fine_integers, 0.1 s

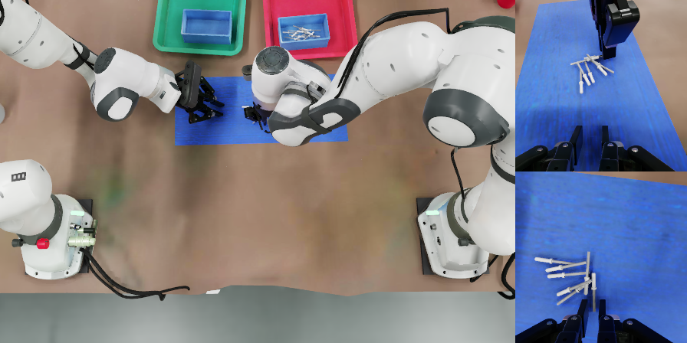R 279 -37 20, -2 1 -100, 17 -99 -2, 16. L 313 104 17, -7 -69 -72, -99 11 0, 24. Camera -158 -23 1257, 23 1 -97, 0 -100 -1
27942,-3674,2048,-31147,-2647,329,1555,31346,10377,1723,16616,-18481,6761,2404

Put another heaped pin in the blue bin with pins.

28241,-3614,1672,-31360,-2400,38,1623,31417,10449,1523,16679,-18452,6686,2432
